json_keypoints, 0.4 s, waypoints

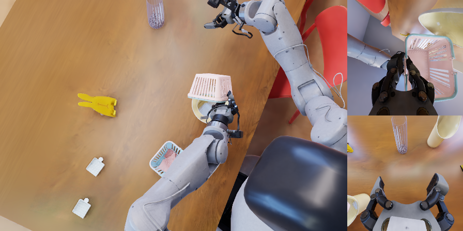R 539 -484 223, 78 13 -61, 17 -99 0, 121. L 303 -253 222, 20 -88 -43, 77 42 -48, 2. Camera 288 103 1368, 11 -16 -98, -81 -59 0
{"right": {"points": [446.0, -499.8, 296.8, 527.7, -414.9, 222.9, 551.1, -553.6, 223.2]}, "left": {"points": [278.7, -147.3, 274.2, 311.8, -248.1, 217.0, 294.8, -257.2, 227.5]}}

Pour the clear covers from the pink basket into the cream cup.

{"left": {"points": [274.0, -137.6, 263.2, 306.5, -242.4, 213.5, 290.7, -249.9, 223.1]}}
